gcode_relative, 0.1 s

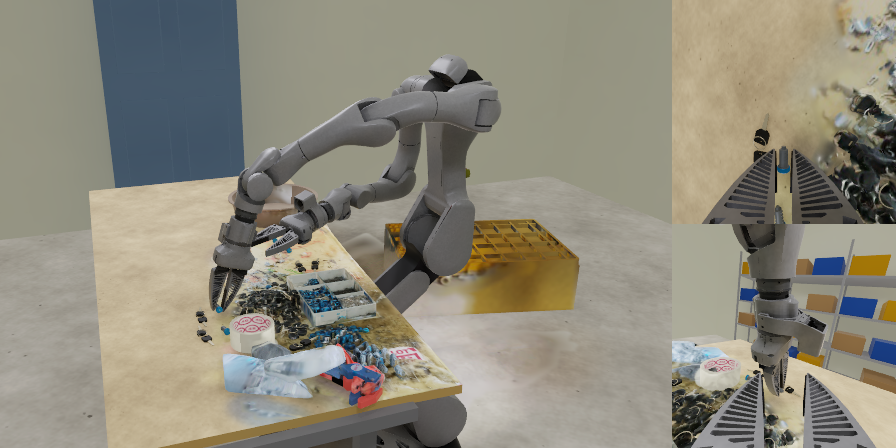R 585 70 141, 86 49 -12, 50 -85 15, 54. L 724 150 28, 34 3 -94, -94 -10 -34, 19. Camera 960 1686 808, -32 -88 -34, -94 34 0

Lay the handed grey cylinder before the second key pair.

T1 G91 G1 X0.0 Y0.0 Z0.0 A0.0 B0.0 C0.0 S55.8
T2 G91 G1 X0.0 Y0.0 Z0.0 A0.0 B-0.1 C-0.4 S31.4
